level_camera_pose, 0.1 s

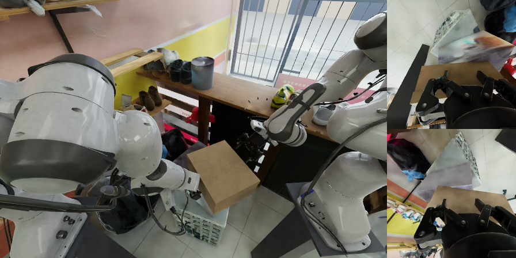R 239 728 557, -56 82 -10, 43 18 -88, 88. L -10 737 391, 35 88 31, -45 -14 88, 88. Camera 624, -2 69 73, 100 2 0
R560682389444582490543518412088 L497684348535588531455486588088

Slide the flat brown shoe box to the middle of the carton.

R561685384444582493543522413088 L497684348535588532455486588089
